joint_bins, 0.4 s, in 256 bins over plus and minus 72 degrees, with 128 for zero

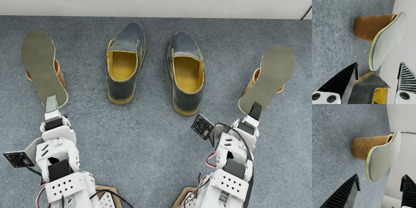R joints 20 -77 85 24 -1, 180 -201 104, 77 -39 -51, 45 -24 86, 45. L joints -29 -88 86 32 1, 174 194 102, 80 34 -50, 45 20 87, 45. Camera -6 2 549, 42 -3 -91, 2 -100 4

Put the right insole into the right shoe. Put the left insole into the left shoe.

128 170 131 74 128 106 128 168 132 77 128 104
